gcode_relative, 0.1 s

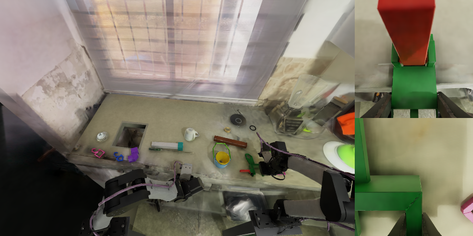R 222 -426 22, 17 -1 -98, -4 -100 0, 9. L 221 9 9, 69 -16 -71, -22 -98 1, 34. Camera -79 64 875, 64 -3 -77, -4 -100 0

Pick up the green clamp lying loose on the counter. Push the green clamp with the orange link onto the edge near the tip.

T1 G91 G1 X0.0 Y0.0 Z0.0 A0.0 B0.0 C0.0 S0.0
T2 G91 G1 X-0.2 Y-1.1 Z0.0 A0.5 B0.0 C0.5 S22.9
